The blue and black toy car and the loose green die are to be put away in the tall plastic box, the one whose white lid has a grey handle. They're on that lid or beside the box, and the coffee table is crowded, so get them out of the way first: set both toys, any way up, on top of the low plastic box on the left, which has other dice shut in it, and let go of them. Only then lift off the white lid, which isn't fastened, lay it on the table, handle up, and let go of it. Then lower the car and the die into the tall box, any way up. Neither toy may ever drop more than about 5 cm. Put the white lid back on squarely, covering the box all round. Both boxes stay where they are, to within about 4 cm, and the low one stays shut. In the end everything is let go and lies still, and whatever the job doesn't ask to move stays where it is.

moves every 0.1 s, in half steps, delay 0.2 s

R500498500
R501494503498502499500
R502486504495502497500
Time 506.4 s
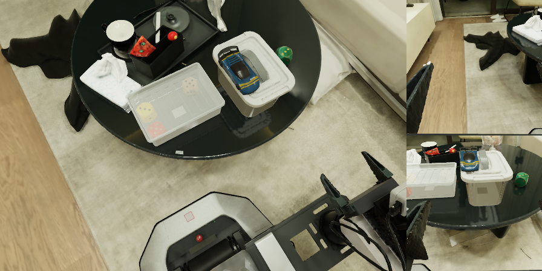C568 R572624283453505588588502547100 L428620200450502587587503550101

R503478506493504496500
R501472510489504496500
R501466514487506495500
R501458519485508494500
R498454527483510493500
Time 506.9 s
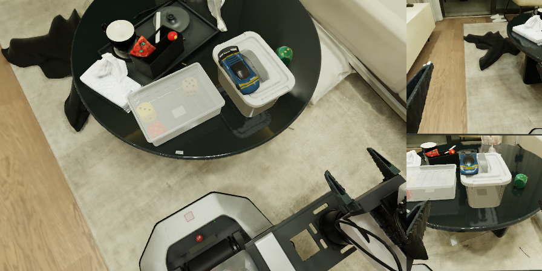C568 R572618284454508588589503546100 L428620200450502587587503550101

R496450535482510492500
R493450544479510492500
R489448554479510492500
R488450565477512491500
R485454577476512490500
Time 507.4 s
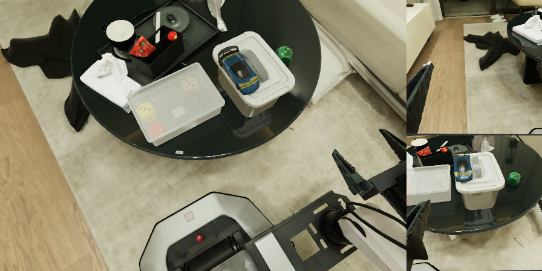C568 R571605290460520589591504540100 L428620200450502587587503550101

R482462589475512492500
R482470601473514491500
R482480610473514491500
R480490621473514491500
R484504630471514490500
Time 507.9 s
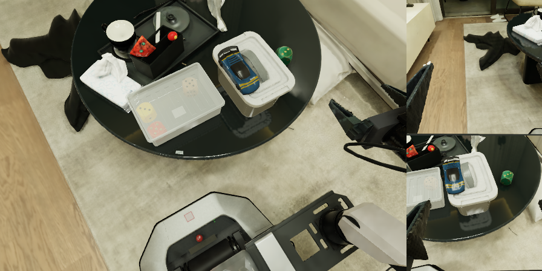C568 R567593308469537588595505532100 L428620200450502587587503550101

R485520635470514492500
R491536638470514492500
R492552639472514493500
R497566640472514493500
R503580636472514493500
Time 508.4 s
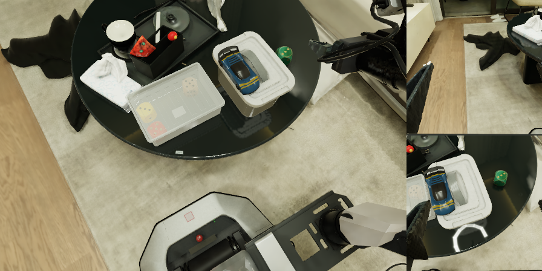C568 R563592337479554581598505521100 L428620200450502587587503550101

R509592631472514493500
R514604622472514493500
R517612612474514494500
R521618603475514495500
R523622590475512495500
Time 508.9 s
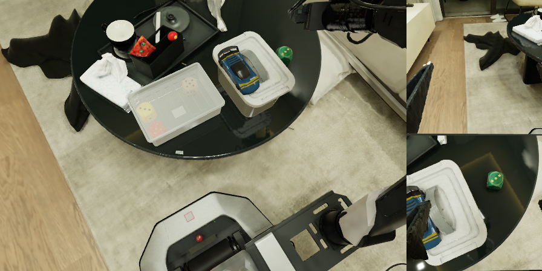C568 R562608367489569571599504511100 L428620200450502587587503550101

R528624579477512496500
R530622567480512495500
R530616555480510495500
R527608544481510496500
R527598537485508498500
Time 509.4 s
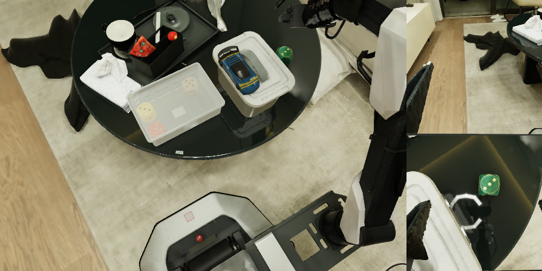C568 R566632386497580560600502502100 L428620200450502587587503550101

R524586526486508496500
R524572519488506497500
R518554513492504498500
R517536507494504499500
R512520503
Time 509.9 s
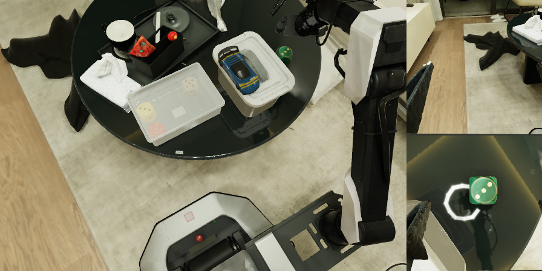C568 R570649393501585552600501497100 L428620200450502587587503550101

R509510501
R510508499
R508508498
R508508498
R510508499
R507506500
R504504500
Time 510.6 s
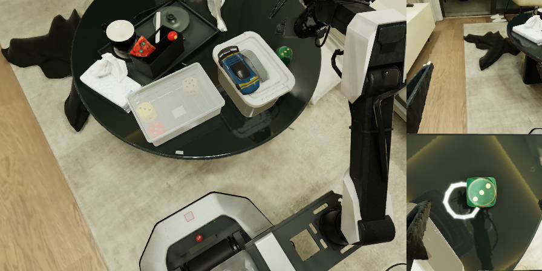C568 R571652394501586551600501496100 L428620200450502587587503550101

hold
hold
hold
hold
R500526507500498500485
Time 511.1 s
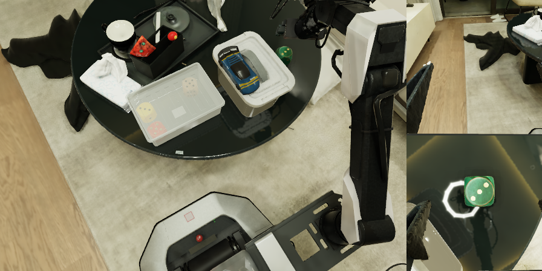C568 R572653394502586550600500496100 L428620200450502587587503550101

R501552514500498500485
R500576512498498499484
R500586504497498498491
R499556502498498499495
R498546499
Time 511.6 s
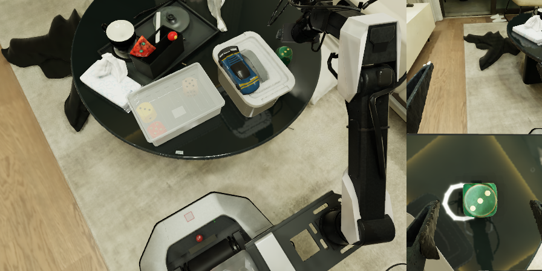C568 R572661397502586552600500496082 L428620200450502587587503550101

R498544499
R498544499
R499534497
R499530497497498501495
R498524499500498500495
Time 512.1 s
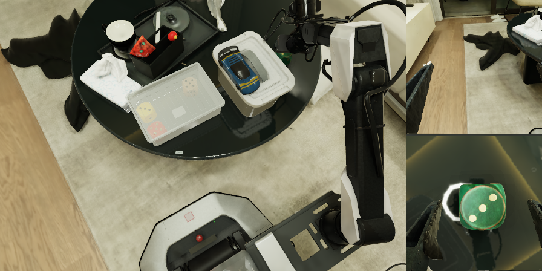C568 R572672397502586551600500496079 L428620200450502587587503550101

R500524500
R499522497
R498520499
R498518499
R498518499
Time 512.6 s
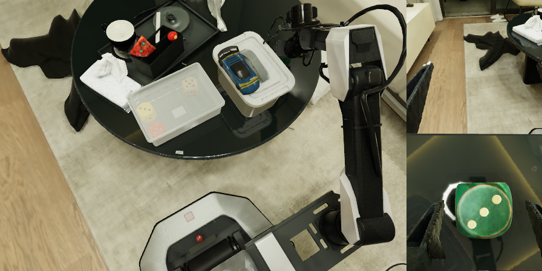C568 R572677397502586551600500496075 L428620200450502587587503550101

R498516499
R498510499498498499460
R498504499498498499460
R498502499500498500460
R497500501500498500460
